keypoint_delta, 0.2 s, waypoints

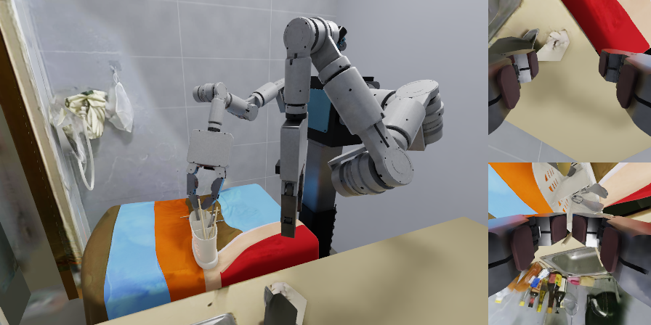R -156 449 754, -14 88 -46, 98 6 -19, 17. L 132 372 565, 5 100 6, 37 -7 93, 102. Camera 631, 0 34 94, 100 0 0

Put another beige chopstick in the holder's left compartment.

R500499500489499501512501496 L500500498500501496504500504
